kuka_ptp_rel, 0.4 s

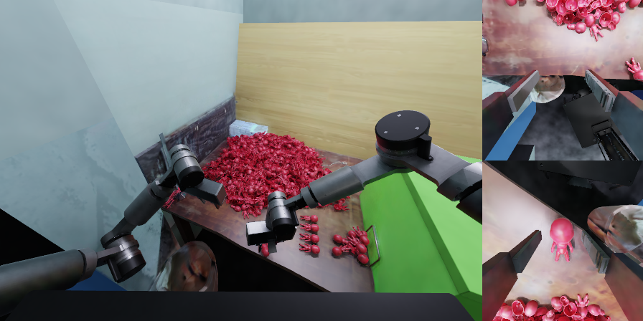R joints 1 105 -40 -80 -80 -51 83, 427 -100 43, 0 0 -100, -14 99 0, 49. L joints -127 -103 140 -98 -15 118 -36, 537 121 180, 23 -10 -97, -39 -92 0, 57. Torso joints 577. Base. Camera 141 0 720, 78 0 -63, 1 -100 0

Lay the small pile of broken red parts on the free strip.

R: PTP_REL {A1 -3.30, A2 0.83, A3 -1.87, A4 2.26, A5 -1.83, A6 1.36, A7 0.29}
R: GRIP(49.4)
L: GRIP(57.1)
